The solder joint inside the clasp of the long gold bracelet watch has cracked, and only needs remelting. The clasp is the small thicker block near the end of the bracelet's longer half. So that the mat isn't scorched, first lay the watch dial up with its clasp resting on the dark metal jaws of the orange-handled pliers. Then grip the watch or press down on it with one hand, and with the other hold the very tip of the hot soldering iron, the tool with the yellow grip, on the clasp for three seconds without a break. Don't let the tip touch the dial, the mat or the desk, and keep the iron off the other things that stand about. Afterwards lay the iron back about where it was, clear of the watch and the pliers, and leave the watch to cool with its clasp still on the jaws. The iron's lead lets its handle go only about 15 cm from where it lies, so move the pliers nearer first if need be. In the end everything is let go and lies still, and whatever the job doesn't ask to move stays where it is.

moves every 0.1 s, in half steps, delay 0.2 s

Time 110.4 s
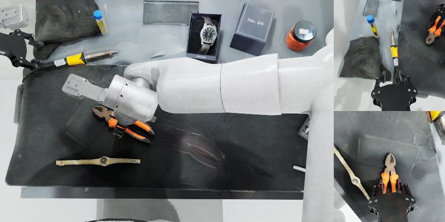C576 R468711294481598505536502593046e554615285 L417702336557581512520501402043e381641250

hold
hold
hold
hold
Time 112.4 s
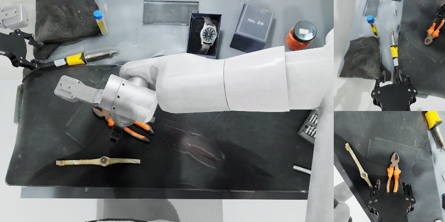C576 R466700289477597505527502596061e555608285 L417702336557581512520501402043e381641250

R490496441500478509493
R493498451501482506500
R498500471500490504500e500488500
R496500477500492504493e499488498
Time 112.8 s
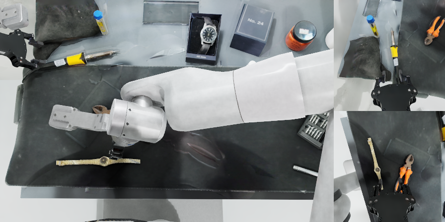C576 R465699278471596502510501600051e558606285 L417702336557581512520501402043e381641250

R498498480502490504493
R498498476500490504500
R499500482501494502500
R498500485501494502500
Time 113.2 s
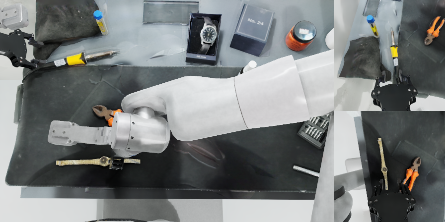C576 R464699273467594500503501600044e558605284 L417702336557581512520501402043e381641250

R498500485501494502500
R498502485499494503500
R498502485499494503500
R500502488
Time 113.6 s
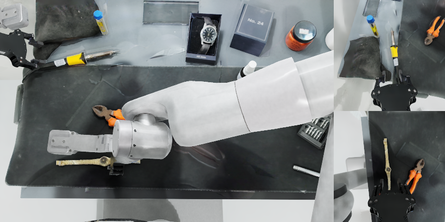C576 R464699270466594499499501600044e558605284 L417702336557581512520501402043e381641250

R501502493
hold
hold
hold
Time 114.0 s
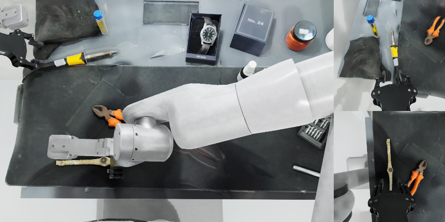C576 R464699269465594498498501600044e557606285 L417702336557581512520501402043e381641250

hold
R491512500502498499500 L514506497
R483522502 L527512494500498500500
R476532502501498497500 L538518490498496501500
R476534502500498496500 L540520489e491490491
R477530499 L535518490500496500500e489486492
R487518501 L514510492
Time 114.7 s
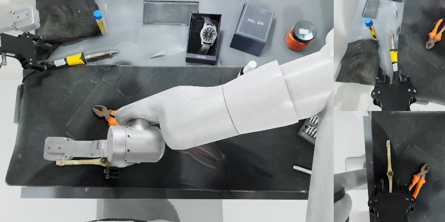C576 R460704269467594498496500600044e553608285 L425705335557581513522500403043e381642249

R491518500499498498500 L511512494
R492520502e494526501 L511518496
R494518501e496530500 L513518495
R495514498 L511516494e496490502
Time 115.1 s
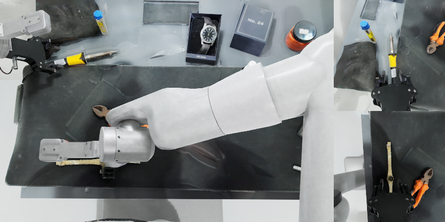C576 R457709269468595498495500600044e549611286 L427707334556582515524501403043e380640248

R495512503 L511514494498498501500e494488501
R496514502 L501512497
R498514501 L500514500
R500512500 L500512500
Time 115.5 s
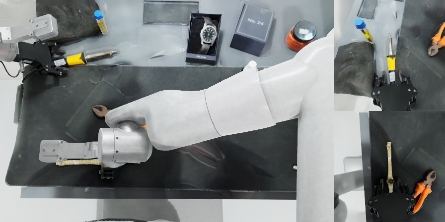C576 R457711269468595498495501600044e548615286 L429710333556582514525500403043e380640249

R500506500499500498460 L501510497500500500460
R501502502499500498460 L499506498500500500460
R499500503502500499469e504510500 L499504498500500500471
R499500503502500499477e504510500 L499502498500500500482
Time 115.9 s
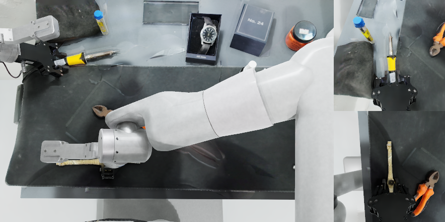C576 R457713269468595497495501600024e548616286 L430711334556582515524501403019e380640249

R500500500500500500477 L499502498500500500482
R501500502500500500477 L499502498500500500482
hold
hold
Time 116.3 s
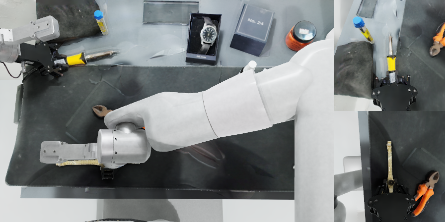C576 R457713269469595497495501600024e548617286 L430711334556581515524501403019e380640249

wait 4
R501484506 L496480497501502502490
R503470510 L492458498502504504490
R504458520501496502490 L490452499508516507490
R509456529 L491456500514524508490
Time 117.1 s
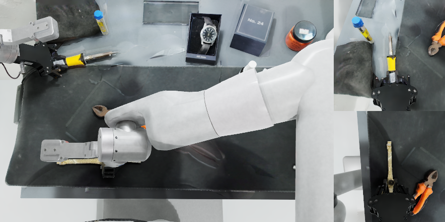C576 R457710270469595498495501600024e550615285 L428709332555582514523501403019e379639248

R517466548501488502490 L491464496515528510490
R519478556499478503490 L489468497516530512490e488466502
R524490569501478502490 L491470496516530512490e488462502
R527494574503478501490 L488468495517530514490
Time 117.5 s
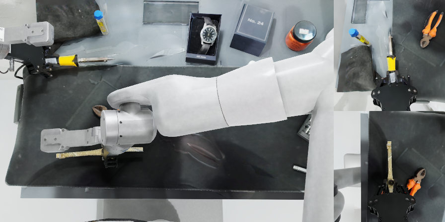C576 R460704277468595493484502599024e553608285 L426703330551585511503511401019e377635248

R520498548503486501490 L495476498511518508490
R518496549501486502490e508492498 L497478499510518506490
R522498556498478501490e506494499 L494474494515526510490
R517500548500490500490 L496478497510516506490
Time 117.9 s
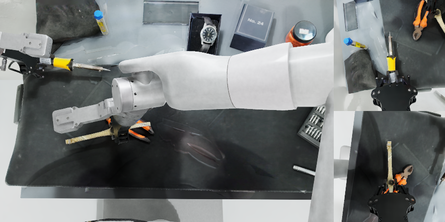C576 R464704288468594489470501595024e555603285 L424699329546588510485518403019e375630247

R516498546501488502490 L496478497510518506490e493470499
R521498555499478503490 L497474495513526511490e490464499
R517498548502486499490 L497474499511518508490
R514498542501486502490 L501476497511518508490
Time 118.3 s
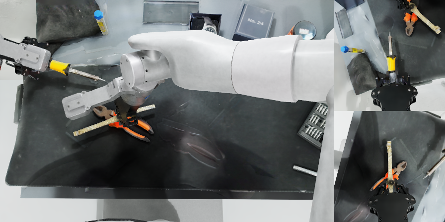C576 R469704299469594484458502591024e555602284 L423696327542590509468524408019e374627247

R516500546499480503490e496516502 L497476495512522509490
R517502543500488500490e499518503 L501476497510518506490
R507506526498492501490 L501478497511518508490
R507506526499490503490 L500478496511520508490e494472497
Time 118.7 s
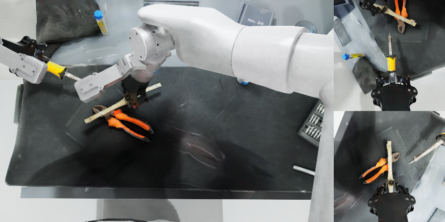C576 R473704308471594481449501586024e554603285 L422693325538592510455528415019e373623245

R509508525500492500490 L503478496510518506490e494470497
R507508512 L498480501507510505490
R501508506498496501490 L501484502506510503490
R504510507e503522501 L503486501506510503490
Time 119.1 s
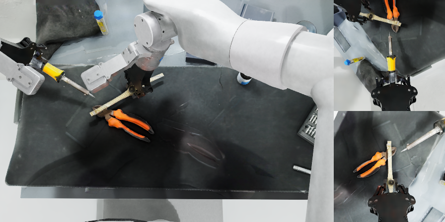C576 R474705313471594480445501584024e553606285 L422691324535593511444530422019e372620244

R505512509e503522501 L502484499506510503490
R500510504 L502484499506510503490
R501510506500496500490 L501484502507510505490e497478499
R501510506 L501484502507510505490e497476499
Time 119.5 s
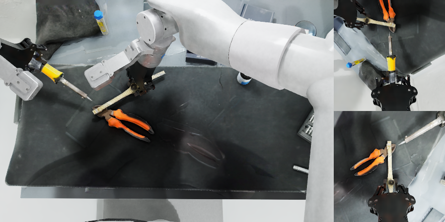C576 R475707315471594479444501583024e552609285 L422690323533594511438531428019e371619244

R502508504 L499484503504506503490
R500504500 L502490504
L503492505
R500500496 L503492505
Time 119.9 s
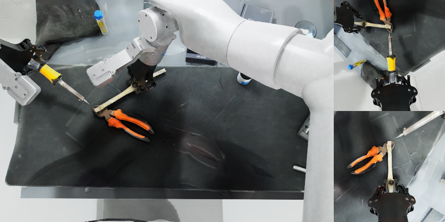C576 R476708316471594479443501582024e552610285 L422689322532594512435531431019e371617244

R500500496 L503492505
L503492505
L502494504
L499496503
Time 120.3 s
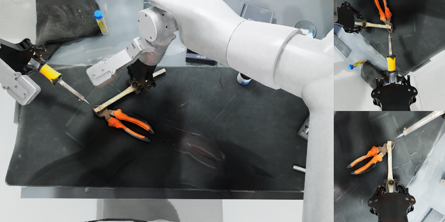C576 R475708316472594479443501582024e552610285 L422688322532594512434531431019e371617244

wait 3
R500504500
R501508497
R501510497
R501512497
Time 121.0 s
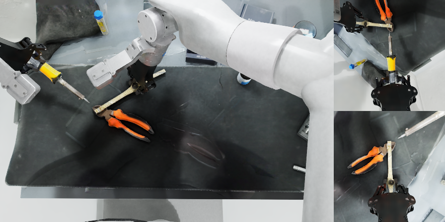C576 R476709315472594479443501582024e552610285 L422688323532594512434531431019e371616244

R502510499
R500508500
R499508503e506516499
R499508503e506518499
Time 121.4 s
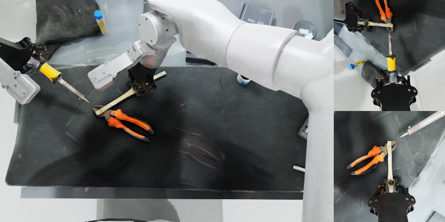C576 R476710315472594479442501582024e552611285 L422688323532594512434531431019e371616244

R499510498
R500508500
R500500500
hold
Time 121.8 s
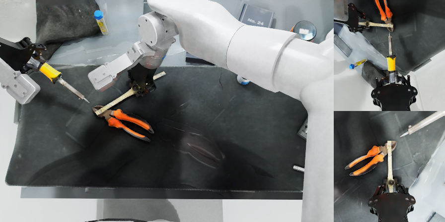C576 R475711315471593479442501582024e552613285 L422688323532594512434531431019e371616244

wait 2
L509504495
L518508490
L520514487
L517516486
L514514488
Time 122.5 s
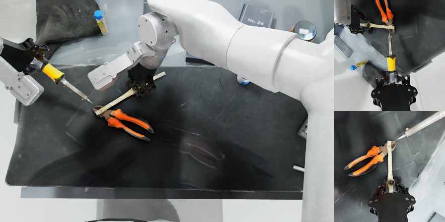C576 R475711315472594479442501582024e552613285 L425688322532594513435532431019e371617244

L513512491
L511512491e500488500
L510514492e501488502
L506510494
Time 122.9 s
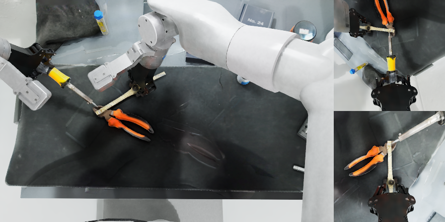C576 R475711315472594479442501582024e552613285 L427691320532594513435531431019e371617244

L506512494
L504510495
L503506496
L503504496
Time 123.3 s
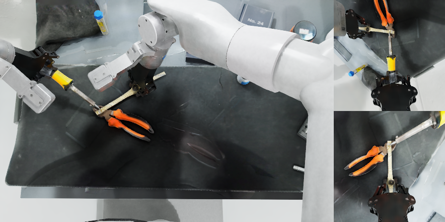C576 R475711315472594479442501582024e552613285 L428692320532594513435532431019e371616244

L503504496
L501504497
L501504497
hold
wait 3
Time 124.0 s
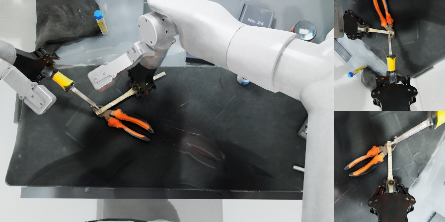C576 R476711315472594479442501582024e552613285 L428693319532594513435531431019e371616244

L500502500
L499506503
L499506503
L498506501
L498504501
L498504501
L498504501
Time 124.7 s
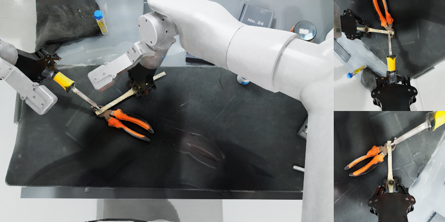C576 R476711315472594479443501582024e552613285 L428694319532594512435531431019e371616244

L498504501
hold
Le501488502
Le501486502
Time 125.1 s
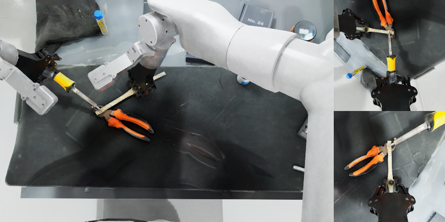C576 R476711315472594479443501582024e552613285 L428694319532594513435531431019e371616244

L497498504
hold
hold
hold
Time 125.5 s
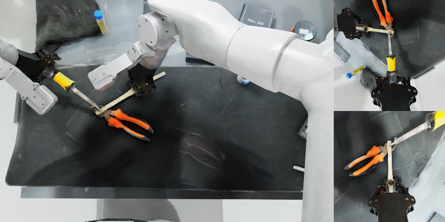C576 R476711315472594479443501582024e552613285 L428695320532594513434531431019e371615245

hold
hold
hold
hold
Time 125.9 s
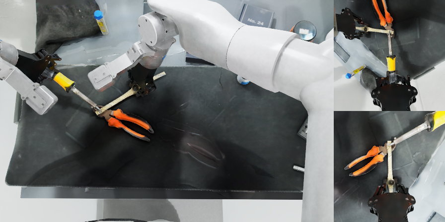C576 R476711315472594479443501582024e552613285 L428695320532594512434531431019e372615245

L498500501
L498502501
hold
hold
hold
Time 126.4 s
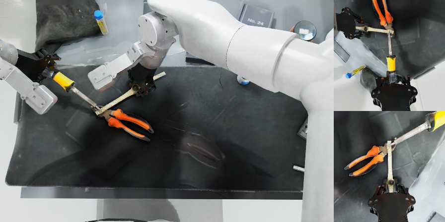C576 R476711315472594479443501582024e552613285 L428695320532594512435531431019e372614245

Le501490502
Le501488502
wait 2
L500502500
hold
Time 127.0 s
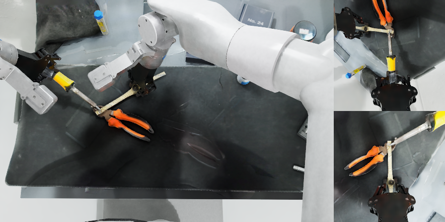C576 R476711315472594479443501582024e552613285 L428695320532594513434531431019e372613245

hold
L500500500
hold
hold
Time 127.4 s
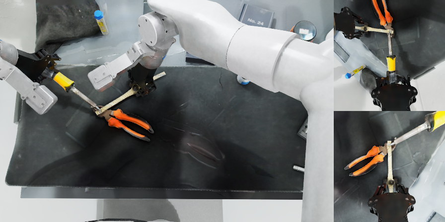C576 R476711315472594479443501582024e552613285 L428695320532594512435531431019e372613245

hold
L500502500
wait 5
L500502500
hold
hold
hold
hold
L500494500
L498486501
R500500500500498500521 L485480518498492496490
R500500500500498500521 L468480534494484494490
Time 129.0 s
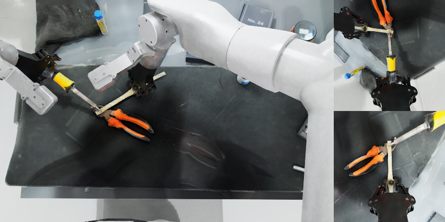C576 R476711315472594479443501582024e552613285 L428695320531594512434531431019e372613246

R498502501500500500517 L476492531491476491490
L494504522487470489490
L499514514485468490490
L499518514487470489490
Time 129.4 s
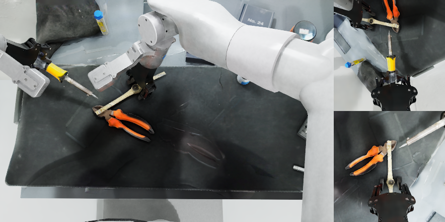C576 R475711315472594479442501582043e552613285 L424693325536593511449529419019e373613247

R500480500 L502518515486470487490
R502458499 L503520514484470488490
R518440508501500502507e532474496 L507518512488472491490
R536438515503500501507e544472494 L506516511489474492490
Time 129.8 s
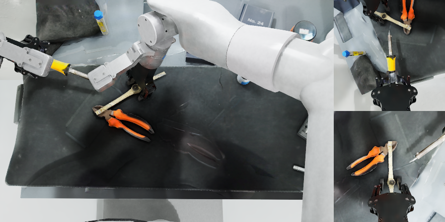C576 R476708314472593478442502582043e554612285 L424697328541591510471524407019e374615250

R536450515503502501505 L504510507491482491490
R540454514501500502510 L507510508492482493490
R550454516500500500510 L507512508491478491490
R550454520502502499506 L510510506491482491490
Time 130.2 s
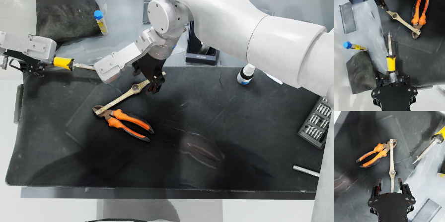C576 R483699316472593478442501581053e561607284 L425700330544589511488518402019e376617252

R527472512 L505506504495490496490e504496507
R507488505 L508508507493484495490
L509510511488474491490
Re493482499 L510514510487470489490
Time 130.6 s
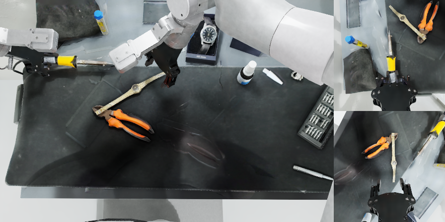C576 R489693319472594479443501582059e565603283 L427702331547587511500513401019e376618253

Re490478499 L510518506485470490490
R502496504 L509522504491482491490
L508522502495492496490
L505520502
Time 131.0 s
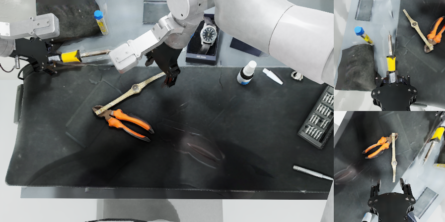C576 R489693319472594479442501582059e564601283 L429705333551585513520503402019e377620254

L505514502499496498490
L505514502
L506512499499498498490
Re490484499 L504512500
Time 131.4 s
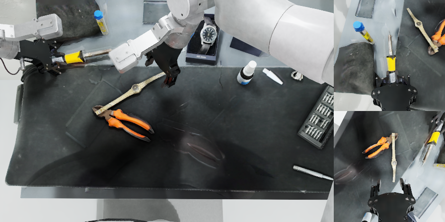C576 R489693319472594479443501582059e564600283 L429709334551585514522502403019e378622255

Re490482499 L502512499
R504498503 L502508499
hold
hold
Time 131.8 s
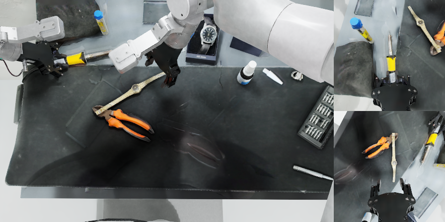C576 R489693319472594479442501582059e563599282 L430711334551585514523502403019e379623255

hold
hold
L502500499499500498522
L502500499499500498522
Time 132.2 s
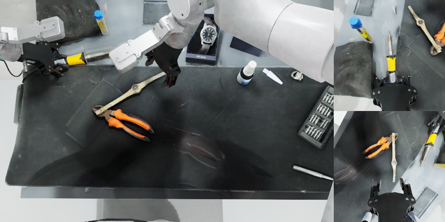C576 R489693319472594479443501582059e563599282 L430711334552585514523502403019e379623255

L500500500498500501518
L500500500498500501505
hold
hold
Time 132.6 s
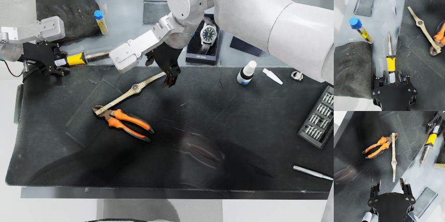C576 R489693319472594479442501582059e563598282 L430711334552584513523501403039e379623256

hold
L498478501
L499460498
L492444498502500499508
L484438495502500499508
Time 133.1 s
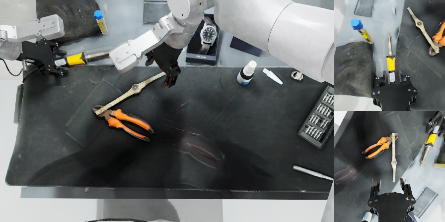C576 R489693319472594479442501582059e563598282 L430707333552585513523501403040e378621255

L474434494503500501517
L470434491501500502514
L482460496500500500508
L496486500
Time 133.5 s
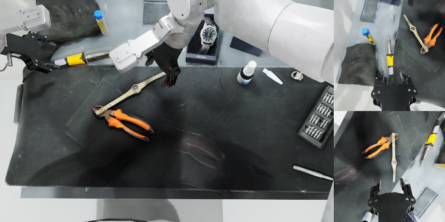C576 R489693319472594479442501582059e563598282 L425695331551585513523501403058e375617251

hold
hold
hold
hold
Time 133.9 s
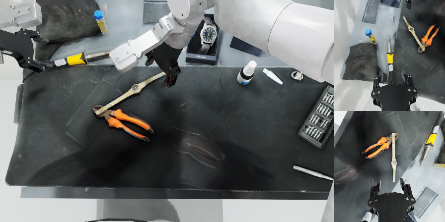C576 R489693319472594479442501582059e563598282 L424693332552585513523501403059e374616250

hold
hold
hold
hold
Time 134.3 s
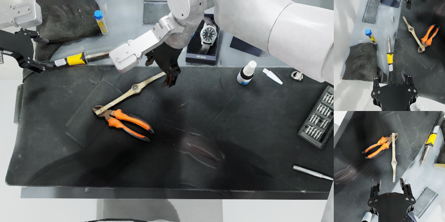C576 R489693319472594479442501582059e563598282 L424693332552585513523501403059e374616249

hold
hold
hold
hold
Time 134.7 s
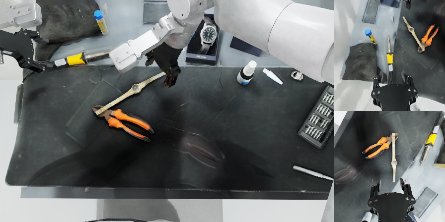C576 R489693319472594479442501582059e563598282 L424693332552585513523501403059e374616249

hold
